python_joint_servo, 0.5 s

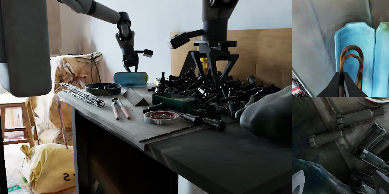R joints -41 83 -53 -116 -38 -38 -58, 339 -294 115, 0 0 -100, 42 91 0, 75. L joints -47 32 -37 -49 14 52 -63, 511 312 44, 1 -38 -93, -45 -83 33, 5. Camera -178 -750 210, 57 80 -20, 82 -58 0
right.servo_j([-0.710, 1.451, -0.923, -2.019, -0.668, -0.658, -1.006])
right.gripper.move(0.075)
left.servo_j([-0.815, 0.555, -0.639, -0.853, 0.242, 0.911, -1.101])
left.gripper.move(0.005)

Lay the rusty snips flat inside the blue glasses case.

right.gripper.move(0.076)
left.servo_j([-0.774, 0.535, -0.635, -0.858, 0.250, 0.890, -1.063])
left.gripper.move(0.000)
